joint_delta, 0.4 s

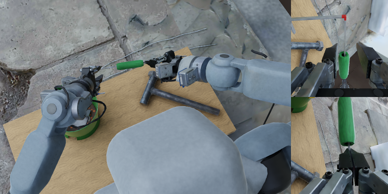R joints -43 13 -18 121 10 -15 -10, 471 -176 389, 67 48 -56, 71 -20 68, 3. L joints 34 -59 9 -118 -139 -27 -66, 492 -18 416, 52 -50 -69, 71 -20 68, 28. Camera -29 67 1481, 33 -16 -93, -43 -90 0

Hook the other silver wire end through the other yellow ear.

R501500501499500503500497 L503496501515497511514496
